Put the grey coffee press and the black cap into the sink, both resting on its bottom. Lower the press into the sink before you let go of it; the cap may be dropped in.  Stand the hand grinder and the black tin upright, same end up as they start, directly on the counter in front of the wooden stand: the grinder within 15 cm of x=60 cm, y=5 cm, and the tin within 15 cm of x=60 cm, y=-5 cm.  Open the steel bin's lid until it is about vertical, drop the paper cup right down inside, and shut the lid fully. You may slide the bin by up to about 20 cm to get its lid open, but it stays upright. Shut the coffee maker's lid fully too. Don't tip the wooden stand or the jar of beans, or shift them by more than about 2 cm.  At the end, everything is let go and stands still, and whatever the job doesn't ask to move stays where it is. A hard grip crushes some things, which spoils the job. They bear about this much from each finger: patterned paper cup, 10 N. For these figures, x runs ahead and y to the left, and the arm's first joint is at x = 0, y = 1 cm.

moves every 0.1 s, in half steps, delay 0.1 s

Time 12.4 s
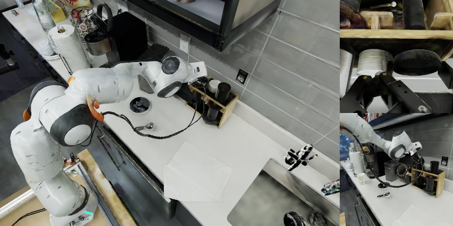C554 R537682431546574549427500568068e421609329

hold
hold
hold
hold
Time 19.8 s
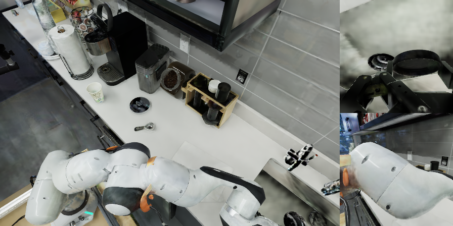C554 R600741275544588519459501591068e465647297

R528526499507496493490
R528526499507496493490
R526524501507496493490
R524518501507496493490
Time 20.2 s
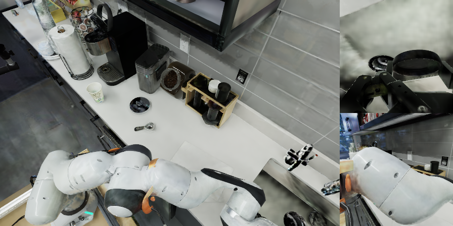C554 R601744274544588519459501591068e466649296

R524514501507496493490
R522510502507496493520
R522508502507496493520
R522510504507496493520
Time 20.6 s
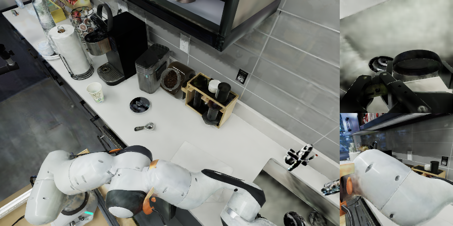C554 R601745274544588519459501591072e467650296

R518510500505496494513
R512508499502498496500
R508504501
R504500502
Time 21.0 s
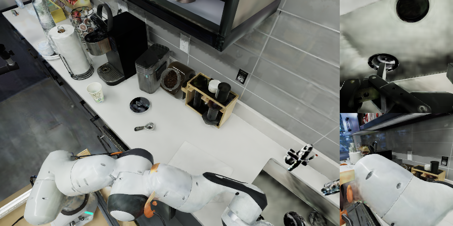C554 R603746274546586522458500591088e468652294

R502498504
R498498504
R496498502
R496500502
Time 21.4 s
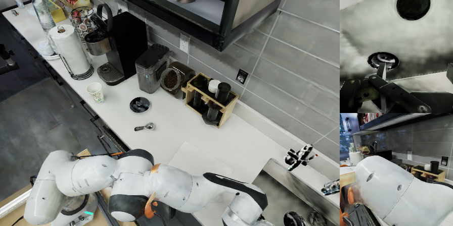C554 R604746274547586522458500591088e468653294

R496500500
R496500500
R496500500
R496500500
R496500500
R496500500
R496500500
R496500500
R496500500
R496500500
R496500500
R496500500
R496498502
R496498502
R498496502
R498496500
R498496500
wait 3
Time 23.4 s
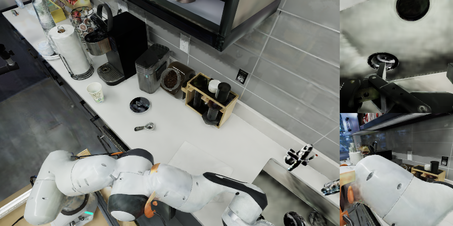C554 R604746274546586522458500591088e468653294

hold
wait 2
R493456507
R488412515
R471386541502496498500
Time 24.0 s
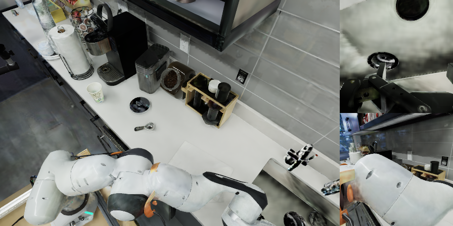C554 R604744274547586522458500591088e467651295

R455376565504492498500
R441408580504490498500
R432442587504488498500
R432470587502486496500
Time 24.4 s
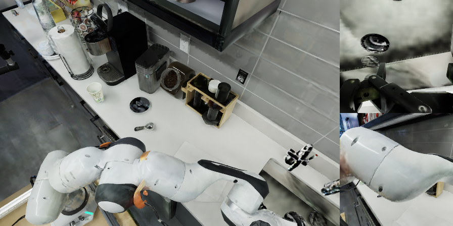C554 R600727283548584525455499589088e461639298

R449488561500490496500
R455488560501490494500
R459484562501490492500
R458478574503488488500
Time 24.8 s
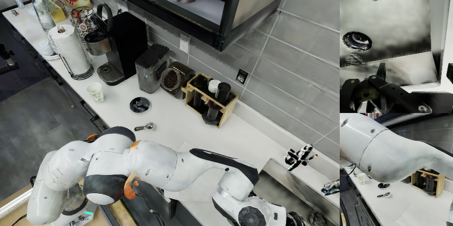C554 R592724294546584528450498587088e455629301

R470478557501490490500
R467476561501490490500
R467476563501490490500
R462474574503490488500
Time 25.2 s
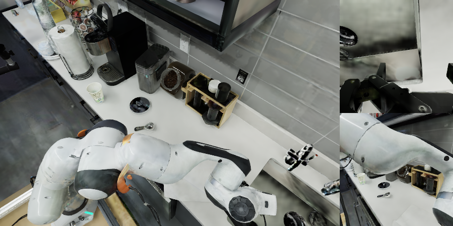C554 R587722303546583532446498584088e451625303

R472480555501492490500
R471478559501492490500
R469478563501492488500
R466476573503492488500
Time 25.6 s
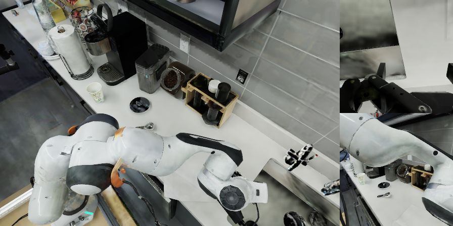C554 R581719314546581536442497581088e446620305

R474482554501494490500
R474480557501494490500
R473480561501494490500
R468480573501494488500
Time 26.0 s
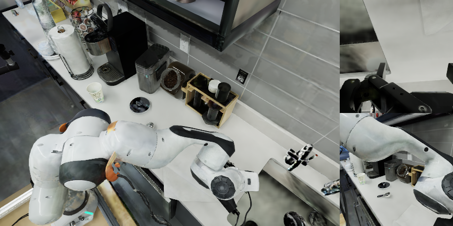C554 R576717324547579539439497579088e442616306

R478482554501496490500
R476482558501496490500
R475482562501496490500
R470482571501494490500
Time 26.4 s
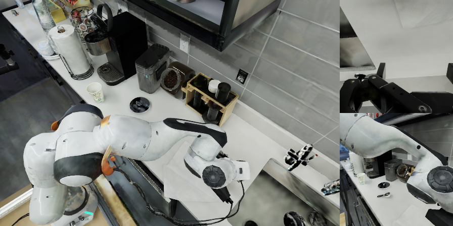C554 R572716333547578541437497578088e439614308

R480484554501496490500
R478482558501496490494
R477482560501496490494
R472480571501496490500
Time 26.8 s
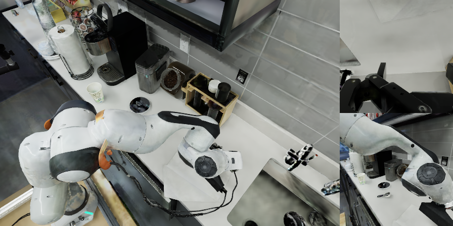C554 R566715345548576544434497575084e435611310

R482484554501498490500
R480482558501498490500
R479482562501498490500
R474482572501496490500
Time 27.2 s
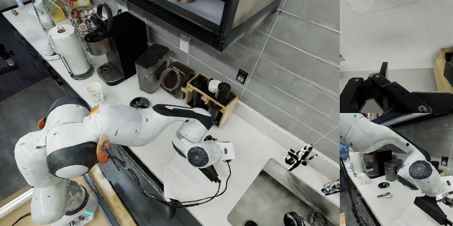C554 R561713355548574547433497574082e432610312

R482484554501498492500
R482482556501498492500
R479482560501498490500
R474480572503496490500
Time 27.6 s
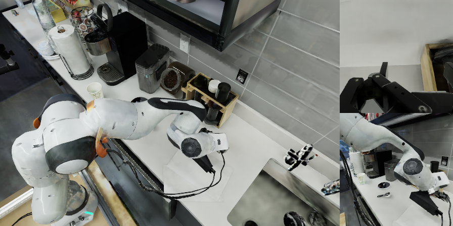C554 R556712365548573549431497572082e430609314

R482484554501498490500
R482484558501498490495
R481482562501496490495
R479482568501496490500
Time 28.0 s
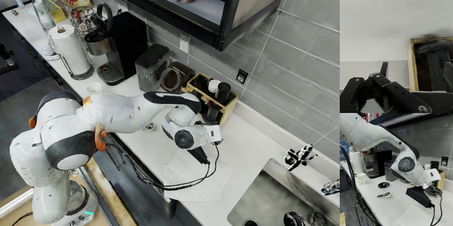C554 R551711374549571551430497571081e428608315

R484484555501498492500
R489484549501498492500
R491486541501500492500
R496486536501500492500
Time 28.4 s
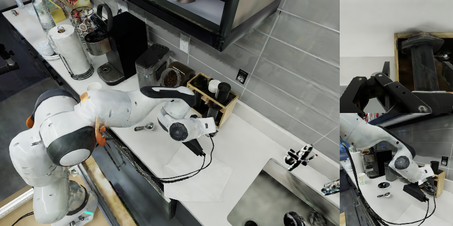C554 R546710384548569553428498569077e427608317

R499486532501500492500
R501486528501500494500
R505486525501500494500
R508486523501500494500
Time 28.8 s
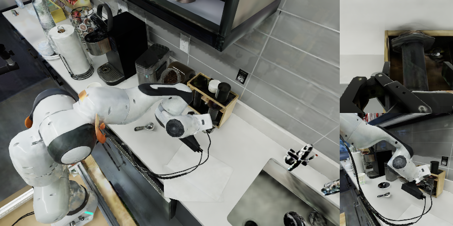C554 R543709389548569554427498568077e426608318

R508486521501502494500
R510486521501502492500
R510484523501502492500
R512486517501502494500
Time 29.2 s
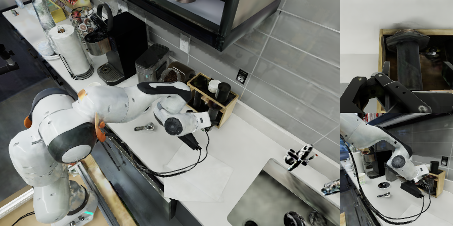C554 R542709391548568555426498568077e426608319

R517486514501502494500
R519486508501502494500
R521486506501502494500
R521486506501502494500
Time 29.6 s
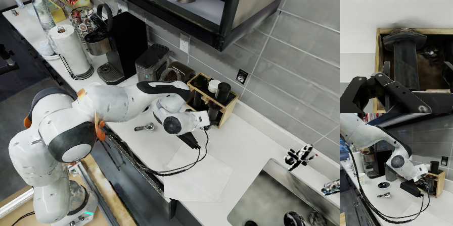C554 R541709392548568555426498567077e426608319

R521486506501502494500
R517490506
R513496505
R510504503
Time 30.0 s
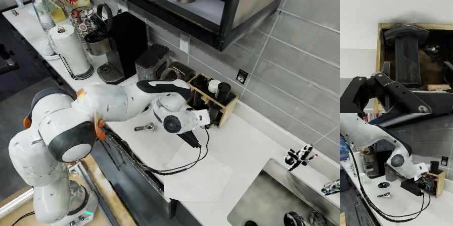C554 R542707393550567555426499568077e426608319

R508508501
R506510499
R506506499
R504502498
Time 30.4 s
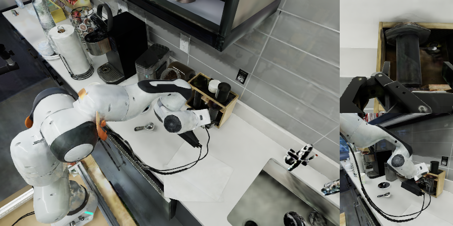C554 R543707393550567555426500568077e426608319

hold
hold
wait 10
R516512520
R534524540
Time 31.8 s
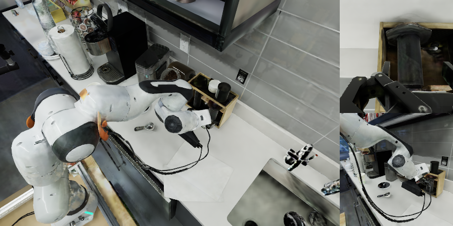C554 R544707393550567555427500568077e428609320

R550536560
R548538556
R552542558
R550538556500506502500
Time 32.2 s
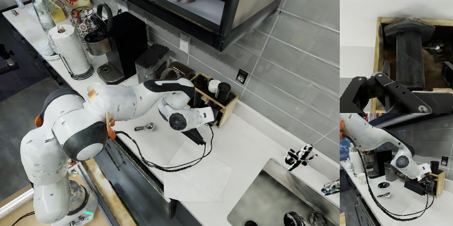C554 R548710399550566556425500566077e432613322

R549532552500506502500
R545528547500506502500
R542524541500506502500
R537520532502506500500
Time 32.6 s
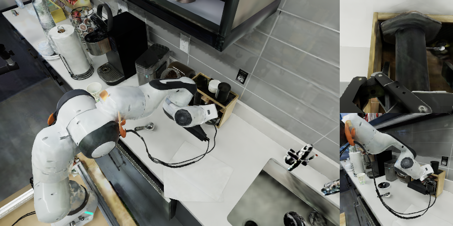C554 R553714405550567555425500566077e437618326

R531518528
R522514519
R517512514
R511510511
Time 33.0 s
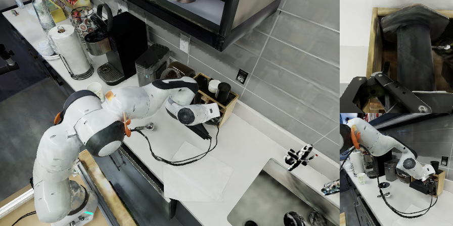C554 R556715408550567555426500567077e440621328

R509508511
R507508509500504502460
R505508509500504502460
R505510509500504502460
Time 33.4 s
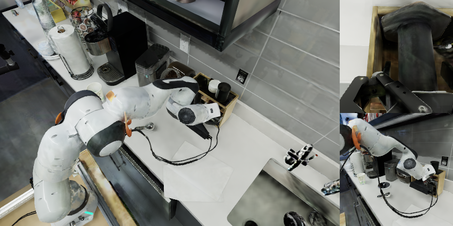C554 R557715408550566555426500567069e440621328

R503508506500502502460
R504504502500502500460
R502504498500500500460
R500504498500500500460
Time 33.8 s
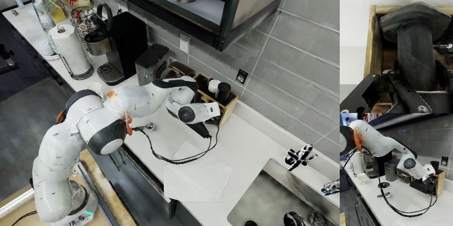C554 R557716409551567554427500568053e440622330

R500504496500500502460
R500504496
R498504498
R498504498
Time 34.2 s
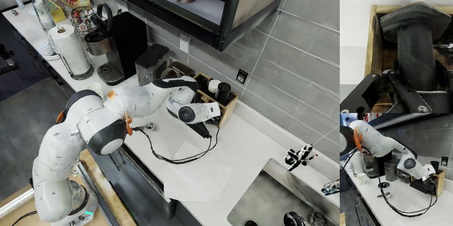C554 R558716409551567554427500569053e440622330

R498504498
R498492498
R496478498
R496478500
R492478501
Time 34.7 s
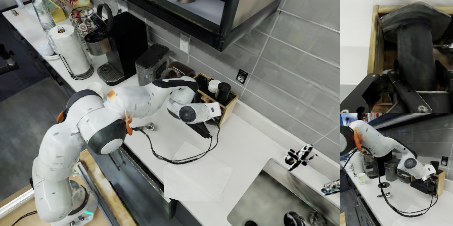C554 R559716409551567554428500569053e440622330

R490478503
R489478505
R489478505
R489478505
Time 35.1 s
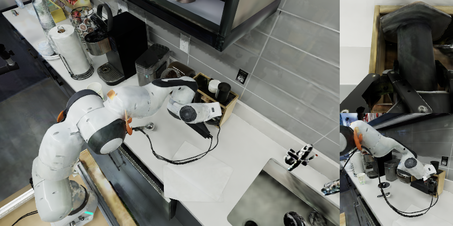C554 R559716408551568553428500569053e440622330

R490480503
R490480501
R492484499
R492490497
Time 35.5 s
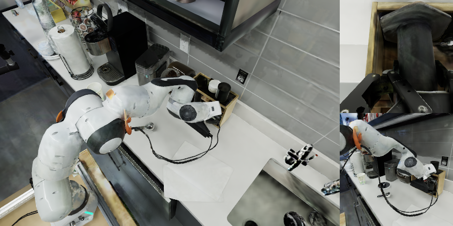C554 R558714409551567554427500569053e440622330

R494496497
R498502498
R500504498
R502504500
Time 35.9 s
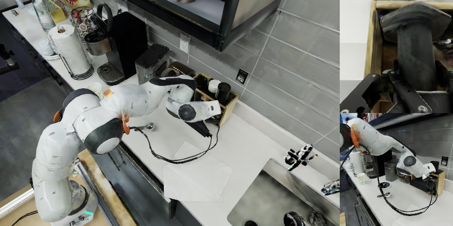C554 R557713409550567554427500568053e438620330

hold
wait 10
R484500478
R462498458
R450498444
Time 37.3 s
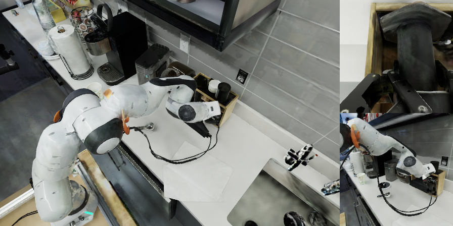C554 R557713408550567555428498569053e438620329

R436492427
R426488418494498495490
R424486421494496495490
R445484412494498495490
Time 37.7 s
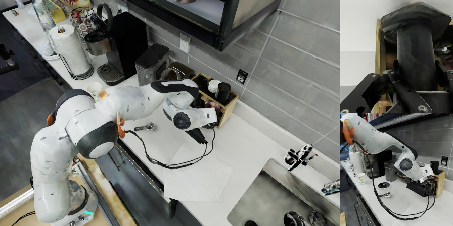C554 R552714401551566555428497570053e436617325

R468484406494500497490
R485484402
R507484402496500498490
R520486406496502498490
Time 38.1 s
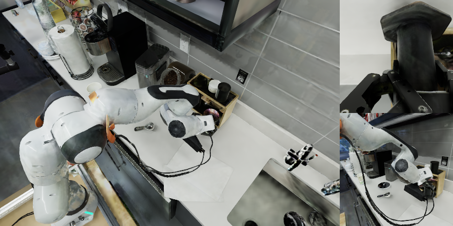C554 R549712388552567553430498572053e432611319

R532488409
R523490432
R525494434496500500490
R529492433
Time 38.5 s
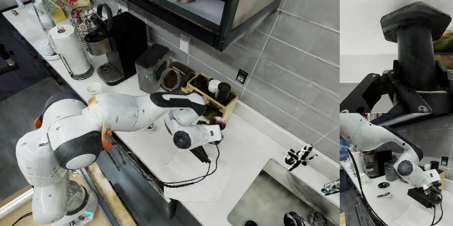C554 R555711376554566552431499573053e431610316

R538492428498502500490
R535492439
R541492438
R547496437
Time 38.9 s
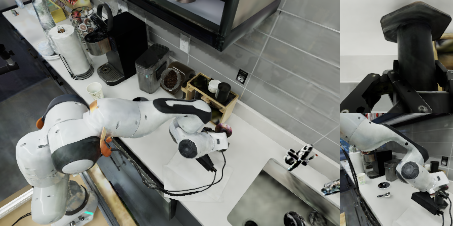C554 R561710365555566550432500574053e433610313

R556500432500500502490
R548504445
R552508443
R557510442
